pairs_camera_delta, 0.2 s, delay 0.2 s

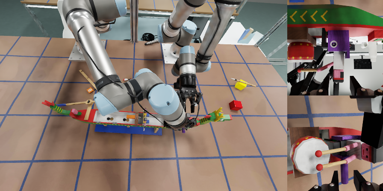R 182 151 561, 43 47 77, 90 -18 -40, 27. L 208 71 557, -7 97 -25, 100 8 4, 33. Camera 706, 6 -50 -86

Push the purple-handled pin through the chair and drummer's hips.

R: position x=-5 y=-4 z=-8 rotation rx=+0.1 ry=+0.0 rz=+0.0 grip=-1 | L: position x=+0 y=-10 z=+3 rotation rx=+0.0 ry=+0.1 rz=+0.0 grip=+1
